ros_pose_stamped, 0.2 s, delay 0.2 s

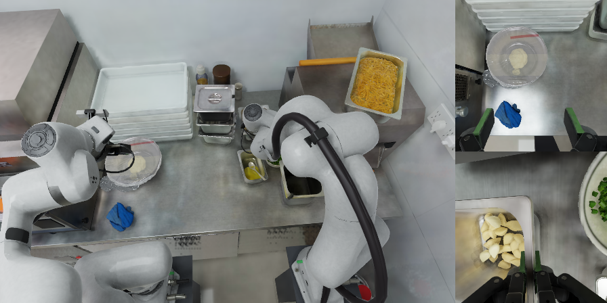R 605 -165 76, 37 -18 -91, -93 -2 -37, 12. L 345 376 395, 47 1 -89, 0 -100 -1, 91. Camera -123 23 1099, 53 -3 -85, -8 -100 -2
right_pose: {position: {x: 0.6047, y: -0.1647, z: 0.0763}, orientation: {x: -0.686, y: 0.696, z: -0.200, w: 0.071}}
right_gripper: {position: 0.0116}
left_pose: {position: {x: 0.3455, y: 0.3763, z: 0.3947}, orientation: {x: -0.971, y: -0.001, z: -0.240, w: 0.004}}
left_gripper: {position: 0.0908}

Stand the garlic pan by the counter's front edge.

right_pose: {position: {x: 0.5422, y: -0.1752, z: 0.1894}, orientation: {x: -0.685, y: 0.697, z: -0.201, w: 0.070}}
right_gripper: {position: 0.0000}
